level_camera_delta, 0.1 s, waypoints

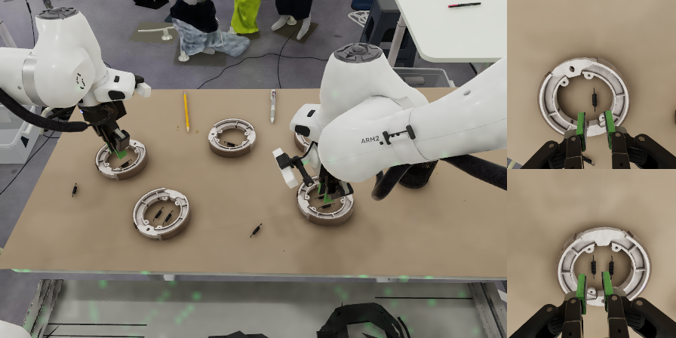R 143 651 493, -1 100 0, -32 0 95, 17. L -343 648 630, 0 100 0, 76 -1 -65, 21. Camera 705, -2 75 66, 100 2 0

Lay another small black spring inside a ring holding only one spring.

R453490482500476499501 L462490472500470500499
